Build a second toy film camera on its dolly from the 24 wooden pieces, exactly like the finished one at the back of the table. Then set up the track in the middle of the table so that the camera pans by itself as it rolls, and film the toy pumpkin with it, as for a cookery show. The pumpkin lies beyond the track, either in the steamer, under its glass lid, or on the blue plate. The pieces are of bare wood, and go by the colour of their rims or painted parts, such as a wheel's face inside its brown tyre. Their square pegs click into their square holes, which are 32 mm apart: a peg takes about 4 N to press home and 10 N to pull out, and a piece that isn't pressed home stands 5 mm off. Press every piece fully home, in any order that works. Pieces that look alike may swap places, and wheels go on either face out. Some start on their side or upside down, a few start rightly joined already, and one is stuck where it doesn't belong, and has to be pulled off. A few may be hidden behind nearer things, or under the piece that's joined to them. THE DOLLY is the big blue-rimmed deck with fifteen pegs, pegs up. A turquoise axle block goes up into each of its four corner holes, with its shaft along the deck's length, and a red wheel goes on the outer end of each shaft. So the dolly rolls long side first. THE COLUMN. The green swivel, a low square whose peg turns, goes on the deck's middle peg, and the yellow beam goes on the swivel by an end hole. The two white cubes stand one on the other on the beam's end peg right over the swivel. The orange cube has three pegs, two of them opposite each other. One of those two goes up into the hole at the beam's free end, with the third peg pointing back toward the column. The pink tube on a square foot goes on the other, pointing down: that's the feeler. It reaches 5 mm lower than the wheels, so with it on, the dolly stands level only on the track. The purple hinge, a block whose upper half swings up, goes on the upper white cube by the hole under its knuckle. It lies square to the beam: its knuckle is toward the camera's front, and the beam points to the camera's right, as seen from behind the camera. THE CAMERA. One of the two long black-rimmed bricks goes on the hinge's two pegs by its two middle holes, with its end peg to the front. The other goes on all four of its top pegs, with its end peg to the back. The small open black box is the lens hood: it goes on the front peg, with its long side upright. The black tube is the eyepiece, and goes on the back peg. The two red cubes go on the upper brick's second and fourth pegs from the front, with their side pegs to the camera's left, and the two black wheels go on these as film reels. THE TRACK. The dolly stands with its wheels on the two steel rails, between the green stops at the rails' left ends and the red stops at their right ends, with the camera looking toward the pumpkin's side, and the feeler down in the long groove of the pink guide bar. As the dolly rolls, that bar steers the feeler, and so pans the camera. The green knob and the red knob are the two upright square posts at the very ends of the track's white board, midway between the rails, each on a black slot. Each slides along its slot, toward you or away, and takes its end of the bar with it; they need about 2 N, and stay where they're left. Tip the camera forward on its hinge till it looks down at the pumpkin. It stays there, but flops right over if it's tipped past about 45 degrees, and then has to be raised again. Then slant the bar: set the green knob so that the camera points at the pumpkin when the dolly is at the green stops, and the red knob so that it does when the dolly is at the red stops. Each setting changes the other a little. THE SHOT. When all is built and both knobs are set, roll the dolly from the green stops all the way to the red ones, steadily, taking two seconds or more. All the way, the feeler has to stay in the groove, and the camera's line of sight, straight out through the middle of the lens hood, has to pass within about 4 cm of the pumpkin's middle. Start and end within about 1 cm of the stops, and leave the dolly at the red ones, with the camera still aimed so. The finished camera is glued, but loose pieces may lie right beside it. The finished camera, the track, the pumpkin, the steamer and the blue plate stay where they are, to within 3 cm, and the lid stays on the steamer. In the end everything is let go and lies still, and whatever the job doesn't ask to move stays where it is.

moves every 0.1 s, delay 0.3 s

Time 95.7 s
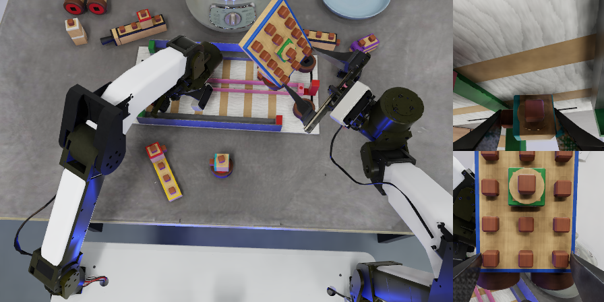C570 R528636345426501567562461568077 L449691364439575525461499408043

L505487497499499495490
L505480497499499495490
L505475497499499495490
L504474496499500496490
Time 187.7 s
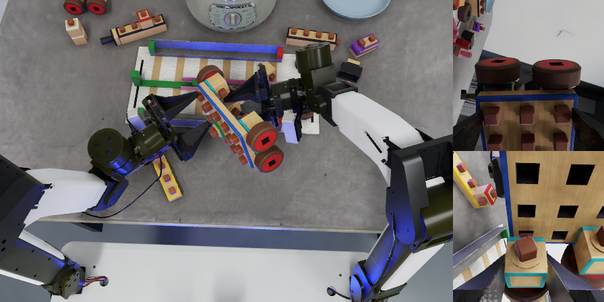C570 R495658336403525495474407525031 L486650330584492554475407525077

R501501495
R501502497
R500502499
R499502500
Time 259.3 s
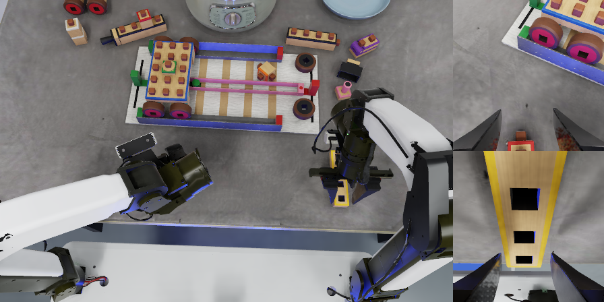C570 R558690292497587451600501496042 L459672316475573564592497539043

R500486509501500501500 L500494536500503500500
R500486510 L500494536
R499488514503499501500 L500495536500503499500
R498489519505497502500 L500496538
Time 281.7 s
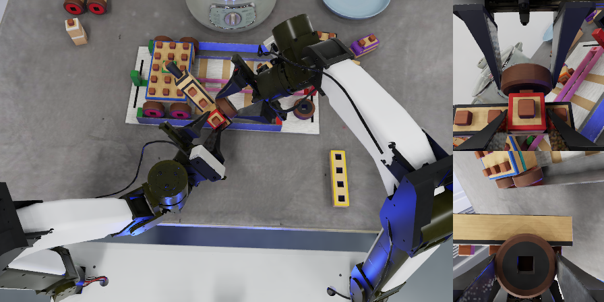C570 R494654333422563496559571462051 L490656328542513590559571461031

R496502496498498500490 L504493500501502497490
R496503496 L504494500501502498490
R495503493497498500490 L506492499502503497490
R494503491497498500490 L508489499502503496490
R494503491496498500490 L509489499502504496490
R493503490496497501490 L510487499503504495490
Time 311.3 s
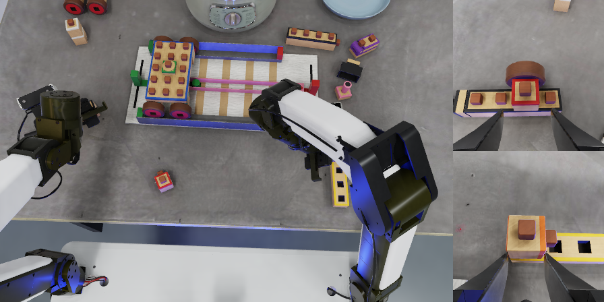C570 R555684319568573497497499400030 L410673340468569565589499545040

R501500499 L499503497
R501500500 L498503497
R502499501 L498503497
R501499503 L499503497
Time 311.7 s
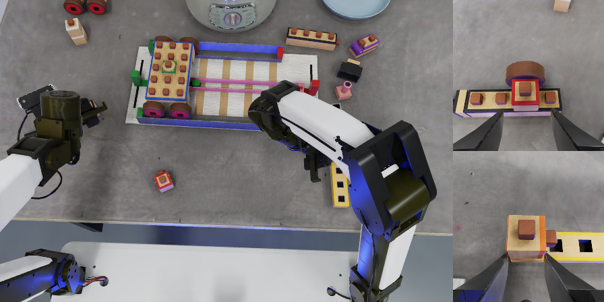C570 R555685319568573497497499400030 L410673340468569565589499545040

R500499504 L499503497
R498499503 L498503497
R497499501 L498503497
R497499498 L499503497
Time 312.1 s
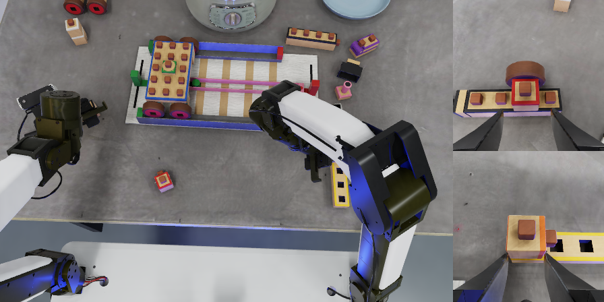C570 R555685319568573497496499400030 L410673340468569565589499545040

R498499496 L499503497
R500499496 L499503497
R501499495 L498503497
R502499496 L498503497
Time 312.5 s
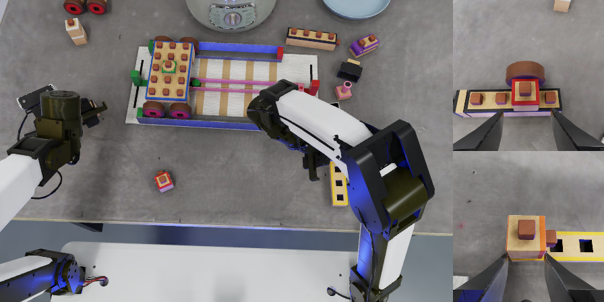C570 R554685319568573498497500400030 L410673340468569565589499545040

R503499498 L499503497
R502499501 L499503497
R501499503 L498503497
R499500502500501501490 L498503497
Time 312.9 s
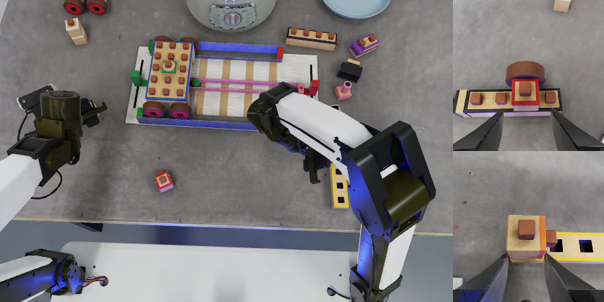C570 R555685318568573497497499400030 L410673340468569565589499545040

R498501501 L499503497
R497504500499501502490 L499503497
R497505499499502503490 L499503497
R496507499499502504490 L498503497
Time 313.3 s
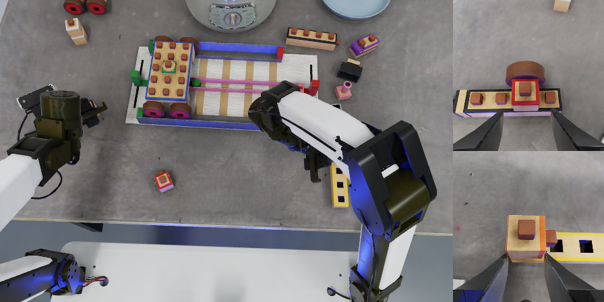C570 R555685319568573497496499400030 L410673340468569565589499545040

R494509498499502505490 L498503496
R494511498499502505490 L499503497
R493512498499503506490 L499503497
R492512498499503506490 L498503497
R491512497499503507490 L498503497
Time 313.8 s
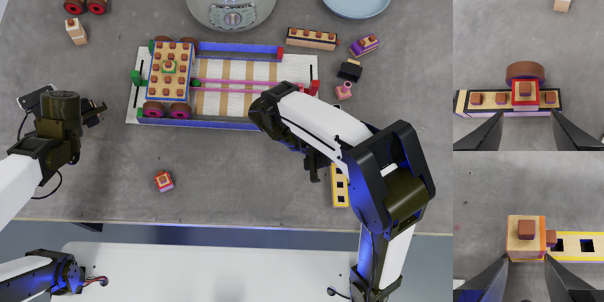C570 R555686319568573497496499400030 L410673340468569565589499545040

R491514497498503507490 L499503497
R490516496498504508490 L499503496
R489518496498504509490 L498503497
R500500500500500500490 L498503497
L499503497
R499502500 L499503497
R500502500 L499503497
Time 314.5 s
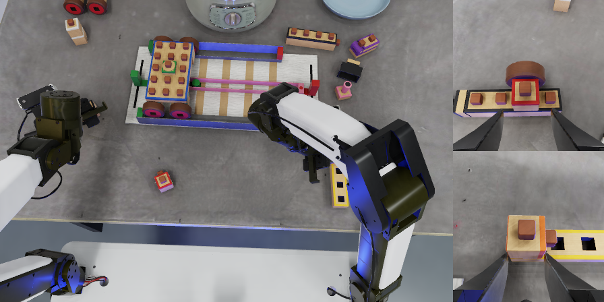C570 R555686319568573497496500400030 L410673340468569565589499545040

R500502500500501501514 L498503497
R499502500500501501513 L498503497
R499502500500500501511 L499503497
L499503497
L498503497
L498503497
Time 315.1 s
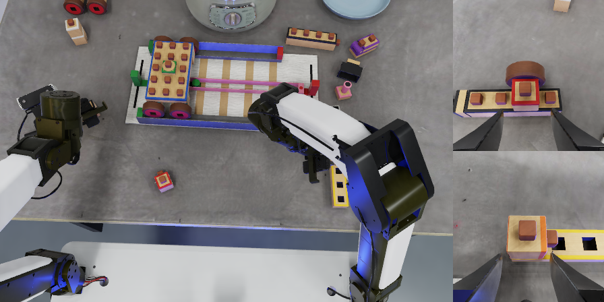C570 R555687319568573497496500400042 L410673340468569565589499545040

L499503497
L499503497
L499503496
R499499500 L499503497
L498503497
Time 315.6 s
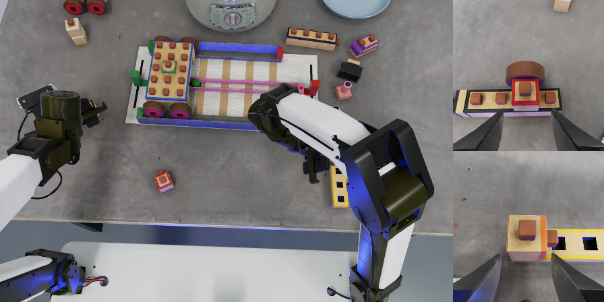C570 R555687319568573497496500400043 L410673340468569565589499545040

R497495500 L498503497
R494492500 L498503496
R490487499 L499503497
R488484499 L499503497
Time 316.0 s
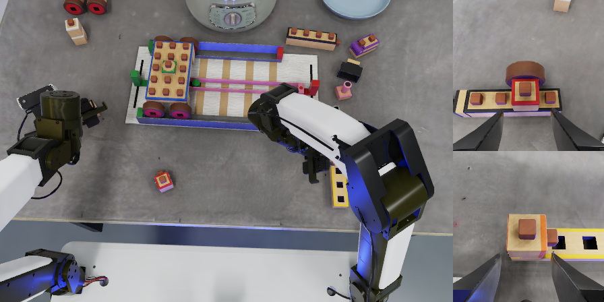C570 R555687319567574497496500400043 L410673340468569565589499545040

R491485506499499501500 L499503497
R495487513499498504500 L498503497
R503491524498496507500 L498503496
R509494532497495510500 L499503497
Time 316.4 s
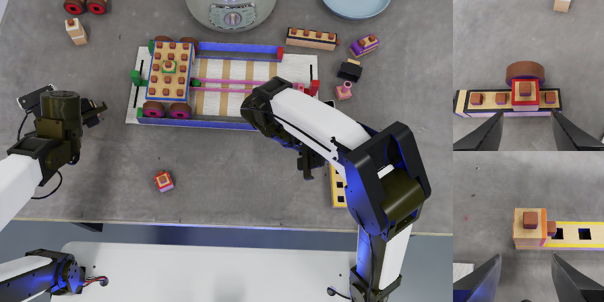C570 R550682320567575498497501400043 L410673340468569565589499545040

R508497528498495508500 L499503497
R507500528498494509506 L498503496
R509502531498494510506 L498503497
R513501537499494511500 L499503497
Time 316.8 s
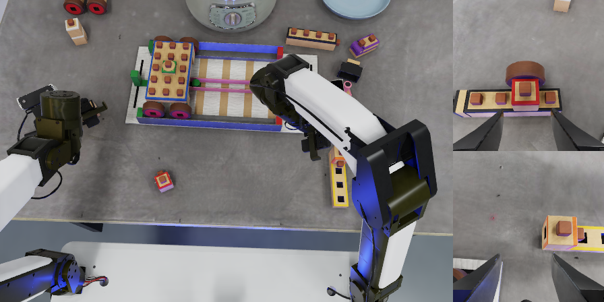C570 R552678329559581500500500400043 L410673340468569565589499545040

R507501525499495507500 L499503497
R506502524499494508500 L498503497
R508502530499493510500 L498503497
R513501537500494511500 L499503496
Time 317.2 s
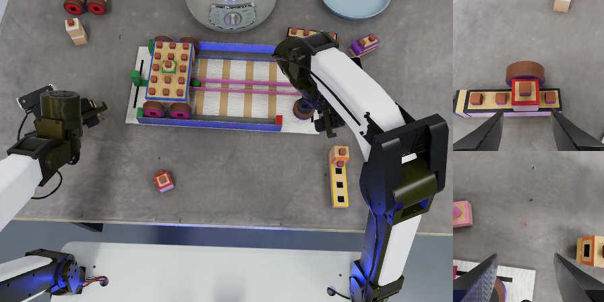C570 R557678341548587502506499400048 L410673340468569565589499545040

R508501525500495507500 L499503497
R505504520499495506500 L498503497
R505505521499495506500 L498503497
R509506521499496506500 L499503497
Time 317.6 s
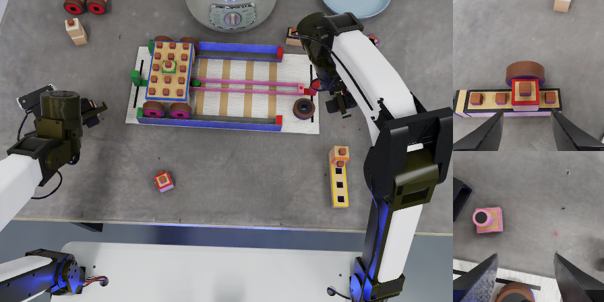C570 R561678351537593504513499401048 L410673340468569565589499545040

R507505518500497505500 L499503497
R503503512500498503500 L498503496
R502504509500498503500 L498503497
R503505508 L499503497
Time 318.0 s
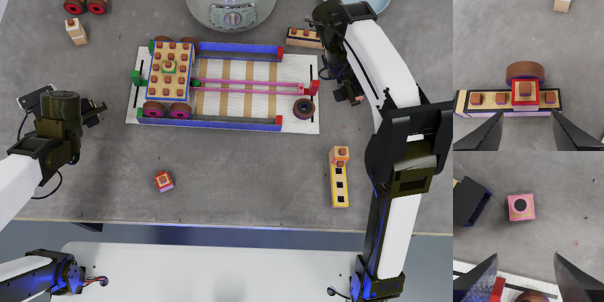C570 R564680358530595505517499402048 L410673340468569565589499545040

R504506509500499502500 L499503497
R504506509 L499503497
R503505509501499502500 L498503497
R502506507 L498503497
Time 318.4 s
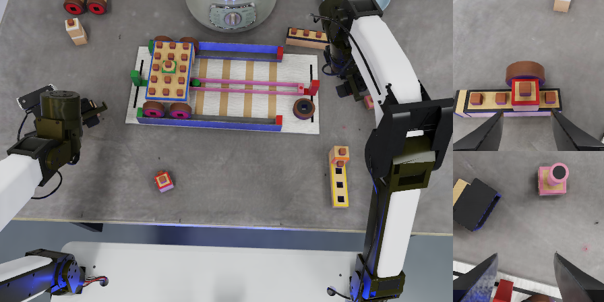C570 R565681361526596505520499402048 L410673340468569565589499545040

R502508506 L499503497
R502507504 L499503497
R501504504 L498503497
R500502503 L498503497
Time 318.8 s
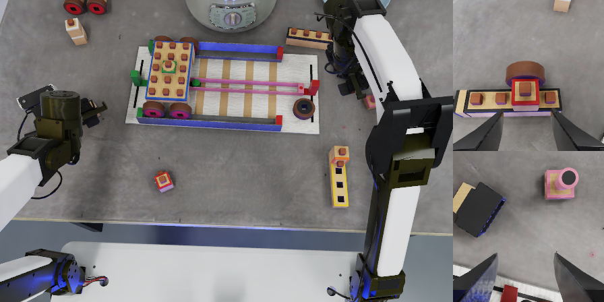C570 R566682362524597505520500402048 L410673340468569565589499545040

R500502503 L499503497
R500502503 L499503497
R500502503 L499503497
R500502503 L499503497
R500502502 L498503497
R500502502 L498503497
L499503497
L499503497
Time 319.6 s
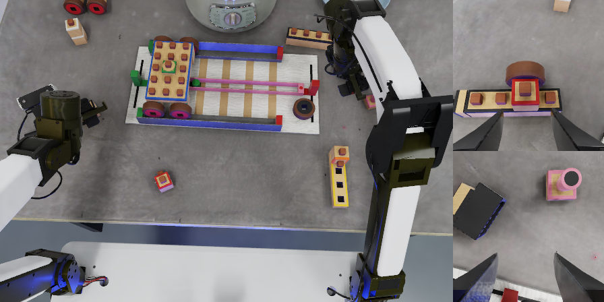C570 R566684363524597505521500402048 L410673340468569565589499545040

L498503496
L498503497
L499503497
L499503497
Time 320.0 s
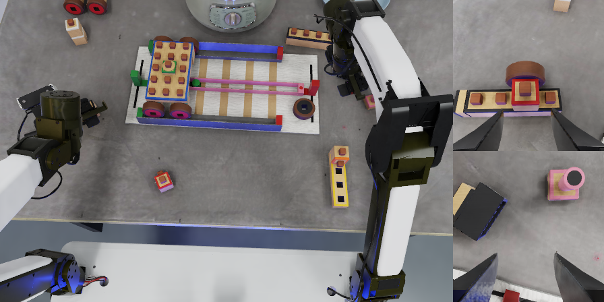C570 R566684363524597505521500402048 L410673340468569565589499545040

L498503496
L498503497
L499503497
L499503497
L498503496
L498503497
L499503497
L499503497
L498503497
L498503497
R505498498 L499503496
R510497495 L499503497
R521493491500498499500 L498503497
R526489490501497499500 L498503497
R519491493 L499503497
R515495494500497500500 L499503497
R514498494500497500500 L499502497
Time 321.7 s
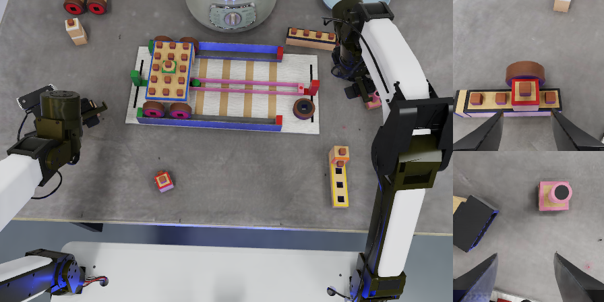C570 R569684361524597505520500402048 L410673340468569565589499545040

R516497494 L499502497
R513497496501498500500 L499502497
R506497498 L499502498
R504499498 L499502498
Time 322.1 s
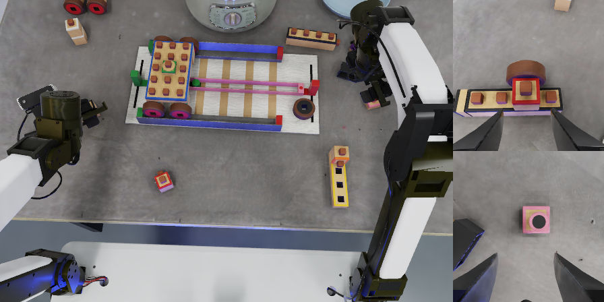C570 R578682357525597505522499402048 L410673340468569565589499545040

R505500498 L499502498
R506501498 L499501498
R506501498501498501500 L499501498
R503502499 L499502498
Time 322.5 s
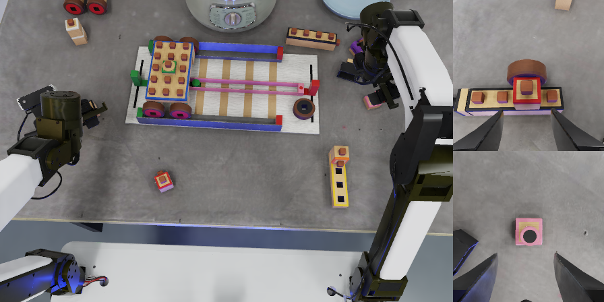C570 R581682356525597505523499403048 L410673340467569565589500545040

R501503501
hold
hold
L499501499
